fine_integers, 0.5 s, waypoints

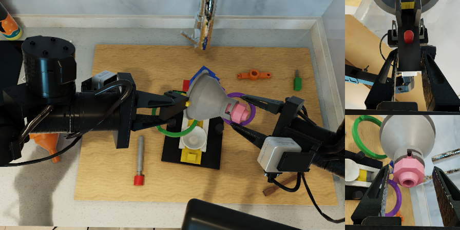R 393 -11 265, 32 90 -31, 69 0 72, 48. L 344 111 306, 39 -86 -33, 63 -1 78, 23. Camera 194 62 706, 34 10 -93, 27 -96 0
39309,-1145,26535,-11920,-20568,-17033,4779,34410,11141,30573,16625,9392,-1239,2345

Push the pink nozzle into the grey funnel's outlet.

39184,-1460,26393,-10540,-19680,-17697,4852,34415,11140,30564,16626,9396,-1236,814
